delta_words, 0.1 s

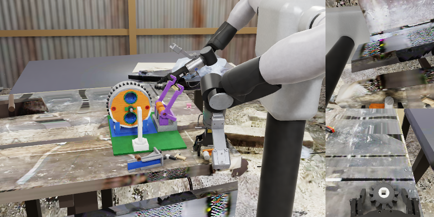R -4 508 1624, -84 50 -21, -25 -2 97, 69. L 144 516 984, 4 88 48, -100 5 -2, 63. Camera 531, 0 36 93, 100 0 0

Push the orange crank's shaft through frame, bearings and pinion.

R right 0 open 1 L right 1 down 1 away 2 tipaway 0 close 40
